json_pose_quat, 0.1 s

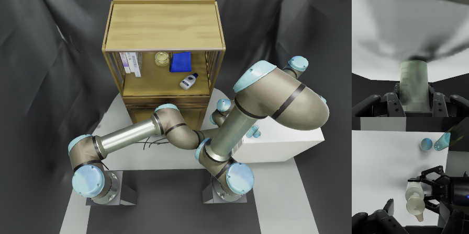R 464 -600 202, 2 -1 -100, -5 100 -2, 77. L 468 -605 56, 8 -91 -41, 99 10 -3, 46. Camera -138 -41 1168, 46 -1 -89, -2 -100 0
{"right": {"position": [0.464, -0.600, 0.202], "rotation": [0.011, -0.025, 1.000, -0.008], "gripper": 0.077}, "left": {"position": [0.468, -0.605, 0.056], "rotation": [0.397, 0.555, 0.628, -0.373], "gripper": 0.046}}

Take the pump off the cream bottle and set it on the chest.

{"right": {"position": [0.465, -0.600, 0.179], "rotation": [-0.066, -0.091, 0.994, -0.009], "gripper": 0.078}, "left": {"gripper": 0.005}}
